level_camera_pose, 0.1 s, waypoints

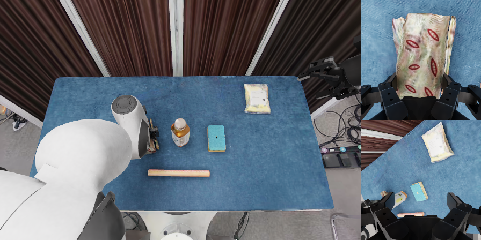R 387 563 348, -48 87 16, 78 50 -38, 85. L -155 853 270, 1 100 -1, 96 0 28, 67. Camera 883, -1 92 39, 100 1 0
R597641337452587516578550462085 L461713318501600499596500528067

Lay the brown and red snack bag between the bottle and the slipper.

R597641337452586516578550462085 L461714319500600500596500527067
